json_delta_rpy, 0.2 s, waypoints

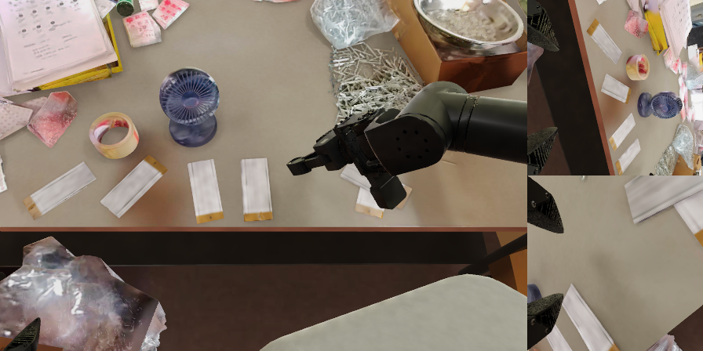R 559 -56 69, 41 35 -84, -61 79 3, 77. L 267 442 163, 75 -31 -58, -38 -93 0, 92. Camera 135 64 815, 45 -3 -89, -8 -100 0

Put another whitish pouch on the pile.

{"right": {"position": {"x": -15.5, "y": -58.8, "z": -4.9}, "rotation": {"roll": -3.4, "pitch": 1.7, "yaw": 6.9}, "grip": 0.84}}
